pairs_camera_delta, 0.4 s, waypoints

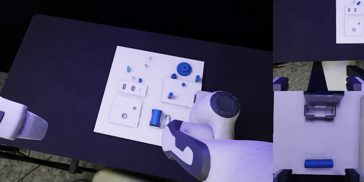R 207 126 753, 0 34 94, 17 -93 33, 71. L -290 82 494, 1 35 94, 98 20 -8, 78. Camera 807, 0 -33 -94

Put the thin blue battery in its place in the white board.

R: position x=-1 y=+4 z=+12 rotation rx=+0.0 ry=-0.1 rz=+0.0 grip=+1 | L: grip=+1
